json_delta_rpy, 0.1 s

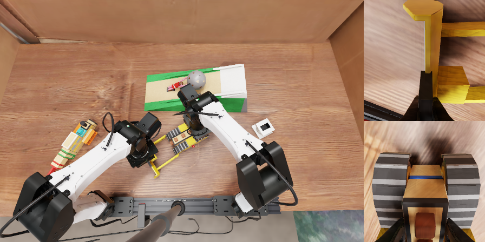R 280 -83 84, 0 6 -100, -88 -47 -3, 31. L 168 99 73, -15 -7 -99, 56 -83 -3, 8. Camera 53 -33 850, 33 0 -95, -1 -100 0

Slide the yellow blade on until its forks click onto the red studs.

{"right": {"position": {"x": 0.2, "y": -0.6, "z": 0.3}, "grip": 0.00}, "left": {"position": {"x": 1.4, "y": -2.4, "z": 0.2}, "rotation": {"roll": -0.2, "pitch": -0.1, "yaw": -0.1}, "grip": 0.00}}
